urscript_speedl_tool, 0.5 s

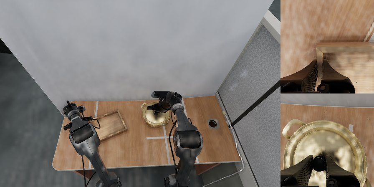R 112 897 490, -29 93 21, 95 25 18, 22. L -348 974 406, 1 100 -3, 91 0 41, 8. Camera 998, 1 82 57, 100 -1 0

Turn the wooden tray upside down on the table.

speedl(in_tool([0.000, 0.001, 0.000, 0.00, 0.00, 0.01]), a=5) # right
rq_move(142) # right
speedl(in_tool([0.000, 0.000, 0.000, 0.00, 0.00, 0.00]), a=5) # left
rq_move(255) # left
